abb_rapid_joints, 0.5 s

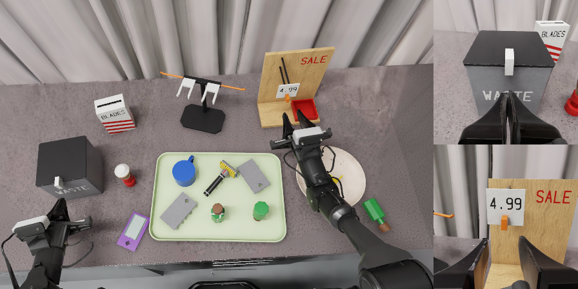R joints 12 87 -41 0 -45 0, 444 -209 170, 98 19 4, 19 -98 2, 32. L joints 63 43 -21 -80 49 96, 240 385 117, 92 17 -34, 18 -98 -1, 0. Camera 17 -8 848, 46 0 -89, -3 -100 -2
T_ROB_R: MoveAbsJ [12.2,86.7,-41.0,-0.4,-44.7,0.2], vmax, fine, tool0;
T_ROB_R: g_MoveTo 31.6;
T_ROB_L: MoveAbsJ [62.6,42.7,-20.6,-80.0,48.5,95.6], vmax, fine, tool0;
T_ROB_L: g_MoveTo 0.0;

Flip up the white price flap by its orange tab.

T_ROB_R: MoveAbsJ [11.8,89.4,-46.0,-0.7,-42.7,0.6], vmax, fine, tool0;
T_ROB_R: g_MoveTo 22.5;
